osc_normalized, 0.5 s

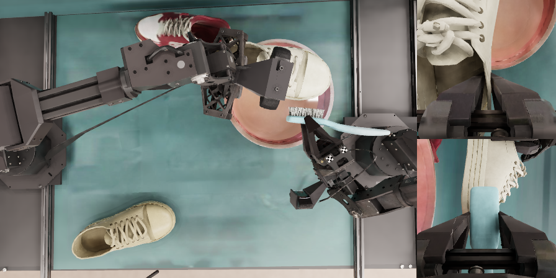R 60 -214 214, 82 57 6, -11 5 99, 31. L 143 -68 238, 8 -35 -93, -97 19 -16, 3. Camera 4 -9 854, 3 0 -100, 0 -100 0

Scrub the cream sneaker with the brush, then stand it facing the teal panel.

[0.185, 0.050, 0.004, 0.029, 0.033, -0.023, 1.00, 0.006, 0.002, -0.002, 0.000, 0.000, 0.000, 1.00]
